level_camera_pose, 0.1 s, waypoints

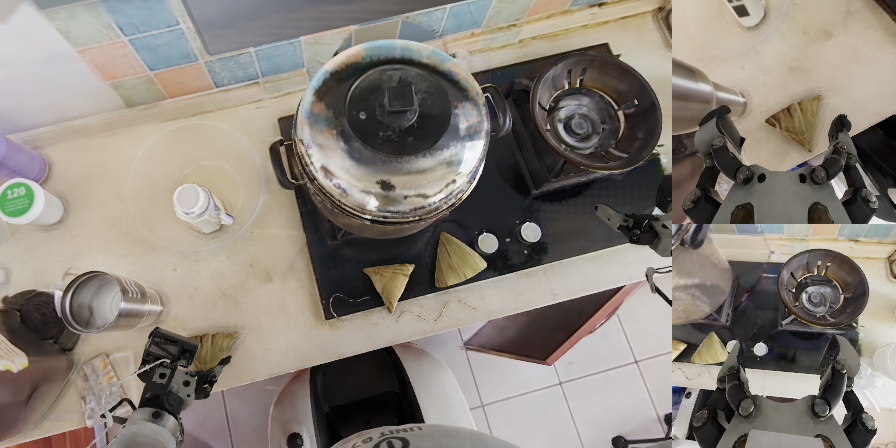R 465 654 201, -27 57 78, 95 0 32, 104. L -255 793 -31, 9 69 72, 93 20 -31, 119. Camera 863, 0 97 23, 100 0 0
R616663300473557578595500532104 L436698242509569572593520469119

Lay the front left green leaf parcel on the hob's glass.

R616663300473557577594500533104 L437704242509569572593520468120
